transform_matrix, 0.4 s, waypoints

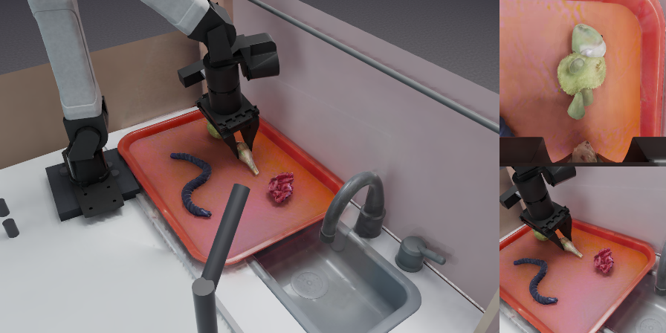R 273 -76 31, 17 20 -97, 98 4 18, 24. Camera -44 -704 557, 36 69 -63, 88 -47 0
matrix: -0.077 0.983 0.170 0.273 0.979 0.042 0.200 -0.076 0.189 0.181 -0.965 0.031; gripper: 0.024

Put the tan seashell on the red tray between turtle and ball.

matrix: -0.081 0.982 0.169 0.275 0.979 0.047 0.196 -0.076 0.185 0.181 -0.966 0.035; gripper: 0.049
